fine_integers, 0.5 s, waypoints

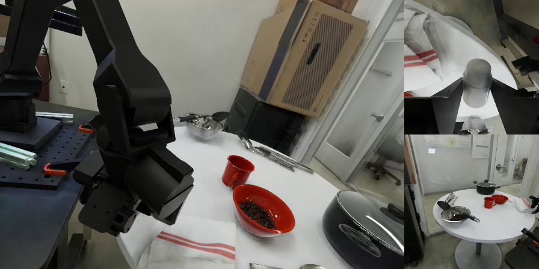R 297 -208 62, 20 37 -91, -88 47 0, 35. Camera 273 -514 359, 31 87 -37, 93 -21 29
29654,-20779,6209,-14125,23601,3094,3518

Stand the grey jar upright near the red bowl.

30580,-20573,9584,-14109,23589,3120,2926
